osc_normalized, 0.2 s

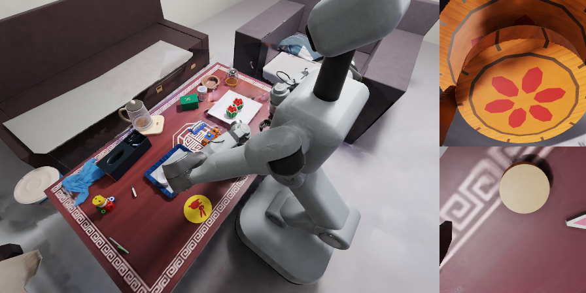R 192 -220 105, 1 0 -100, 71 71 1, 99. L 290 27 54, 23 -13 -97, 50 87 0, 82. Camera -49 535 1035, 36 -43 -83, -76 -65 0

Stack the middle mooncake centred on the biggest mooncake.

[0.000, 0.000, 0.000, 0.000, 0.000, 0.000, -1.00, -0.003, -0.004, -0.023, 0.000, 0.000, 0.000, -0.35]
